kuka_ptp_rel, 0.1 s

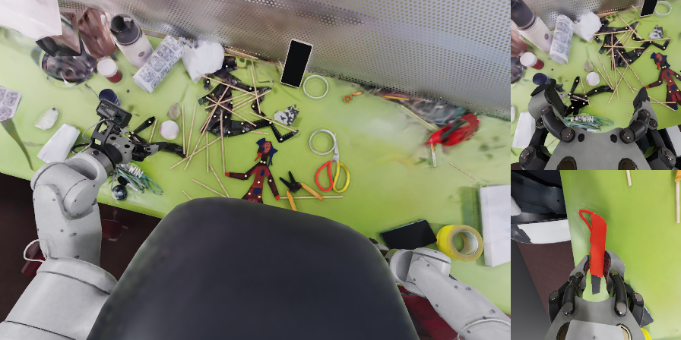R joints -72 4 29 -121 -64 -29 13, 185 -290 37, 3 42 -91, 100 -7 0, 26. L joints 110 -80 -123 -134 52 -30 -62, 349 353 210, 77 -18 -61, -25 -97 -2, 121. Camera 178 8 960, 18 5 -98, 25 -97 0

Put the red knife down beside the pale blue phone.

R: PTP_REL {A1 -0.08, A2 -0.39, A3 -0.08, A4 0.58, A5 -0.38, A6 -0.06, A7 -0.28}
R: GRIP(0.0)
